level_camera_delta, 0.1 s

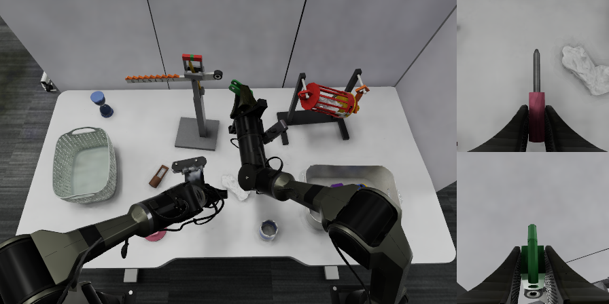R 34 595 473, -11 -11 99, -47 88 4, 17. L -71 737 262, 8 92 39, 99 -10 3, 12. Camera 857, 0 89 46, 100 0 0

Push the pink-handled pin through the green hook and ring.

R500500500500500500483 L507458523503502487488
